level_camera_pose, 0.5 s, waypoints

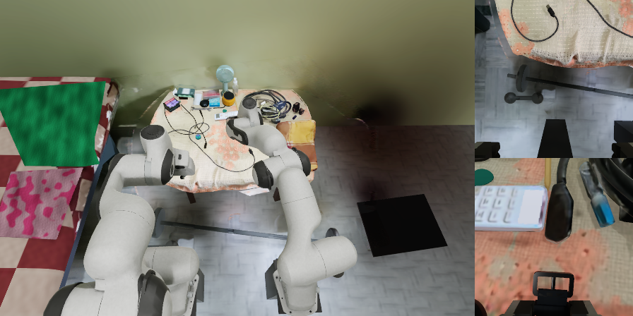R 56 1191 948, -7 95 30, 98 1 18, 24. L -242 906 459, -1 100 -2, 100 1 5, 78. Camera 1216, 2 86 52, 100 -2 0
R514798487493595530598501518024 L439726365499600498600501505078

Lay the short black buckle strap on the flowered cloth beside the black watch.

R514799489492595531598502518020
